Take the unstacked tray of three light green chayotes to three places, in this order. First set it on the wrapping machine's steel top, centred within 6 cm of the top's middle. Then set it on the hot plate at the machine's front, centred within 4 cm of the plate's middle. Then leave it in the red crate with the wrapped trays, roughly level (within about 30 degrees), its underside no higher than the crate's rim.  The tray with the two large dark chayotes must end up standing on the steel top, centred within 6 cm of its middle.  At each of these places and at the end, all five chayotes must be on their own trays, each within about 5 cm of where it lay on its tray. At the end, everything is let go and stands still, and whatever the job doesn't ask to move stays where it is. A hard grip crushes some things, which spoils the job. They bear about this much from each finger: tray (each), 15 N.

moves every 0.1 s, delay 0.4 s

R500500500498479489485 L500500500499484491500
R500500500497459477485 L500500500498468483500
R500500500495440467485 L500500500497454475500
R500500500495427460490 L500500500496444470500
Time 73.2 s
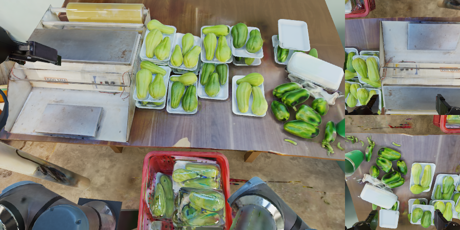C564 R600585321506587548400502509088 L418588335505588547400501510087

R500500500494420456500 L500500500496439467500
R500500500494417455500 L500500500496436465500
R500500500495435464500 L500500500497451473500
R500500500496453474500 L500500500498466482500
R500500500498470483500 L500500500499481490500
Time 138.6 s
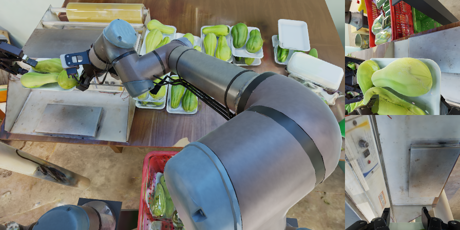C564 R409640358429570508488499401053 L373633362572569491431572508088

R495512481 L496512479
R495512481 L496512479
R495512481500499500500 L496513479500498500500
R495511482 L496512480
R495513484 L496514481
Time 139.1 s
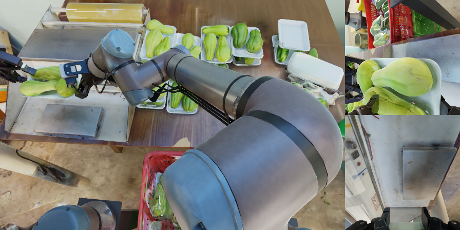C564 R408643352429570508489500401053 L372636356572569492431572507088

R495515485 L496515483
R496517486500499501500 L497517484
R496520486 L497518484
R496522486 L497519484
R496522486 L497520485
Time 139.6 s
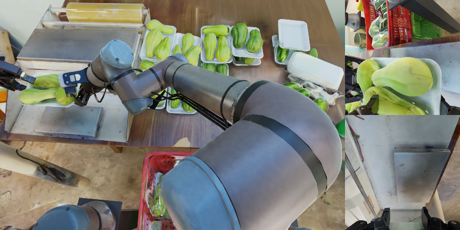C564 R407647348429570507490500401053 L371640351572569493431572506088

R496522486 L497520485
R496521487 L497518486
R496522488 L497519488
R497523490 L498520489
R497524491 L498522490
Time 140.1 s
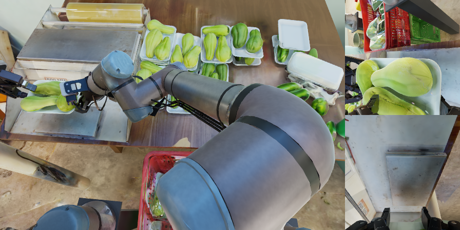C564 R406652343428569507491500400053 L370645347572569493431572506088

R497525492 L498524491
R497526492 L498525491
R498526492 L498525491
R498526492 L498525491
R498524493 L499523492
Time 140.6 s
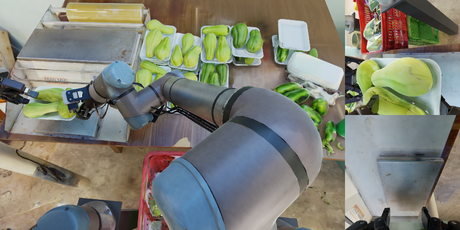C564 R405658340428569507491500400053 L369651343572569493431572506088

R498524495 L499523494
R499525496 L500524496
R499526497 L500525497
R499526498 L500526497
R499527498 L500526497
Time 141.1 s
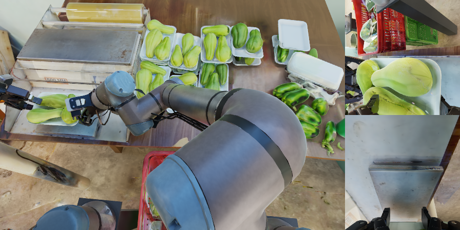C564 R404665338428569507491500400053 L368658341572569493431572506088

R500521499 L500521498
R500519499 L501520498
R500517499 L501520498
R500514499 L501518499
R500513499 L501518499
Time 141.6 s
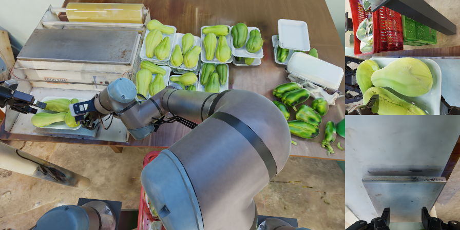C564 R404671337428569507491500400053 L368665340572569493431572506088

R500512500 L501517499
R504510499499499495500 L501513499
R507508499499499491500 L501510499
R507506499499499491500 L501506499
R509502500499499485500 L501504499
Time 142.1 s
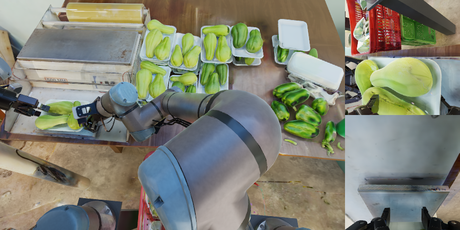C564 R404676337428569507491500400053 L368670340572569493431572506088

R510501499498500481500 L501503499
R508501499499500483500 L501502499
R508500499499500483500 L498502499
R507500499499500485500 L496501500
R506500500499500486500 L494501500
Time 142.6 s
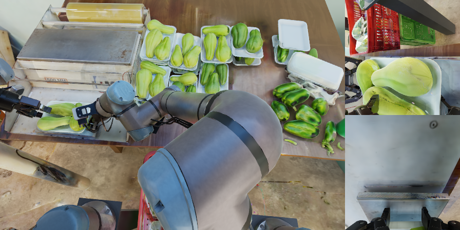C564 R406678337434575505491500400053 L368672340572569493431572506087

R506500500499500486500 L492500500
R505500500499500488500 L492499501
R504500500499500491500 L492499501
R503500500499500493500 L493499501
R502500500500499495500 L493499501
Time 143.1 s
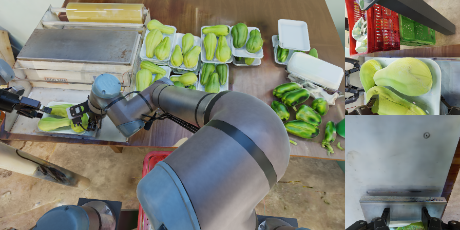C564 R408679336449586504491500400053 L367673340572569493431572506087

R501500500500499497500 L494499501
L494499501
R501500500500500498500 L494499501
L494499501
L495499501
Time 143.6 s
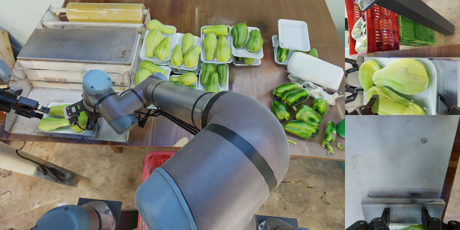C564 R409679336457590504491500400053 L365673340572569493431572506087

R501500500500500498500 L495499501
L495499500
L495499500
R501501500 L495499500
R501501500500500499500 L495499501
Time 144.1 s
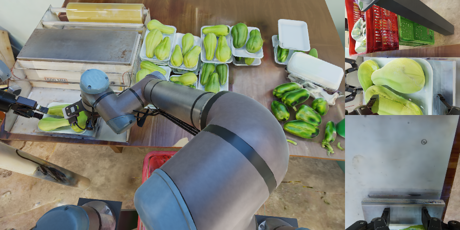C564 R410679336459591503491500400053 L364673340572569493431572506087

L495499501
L496499501
L497500501
L498500500
hold
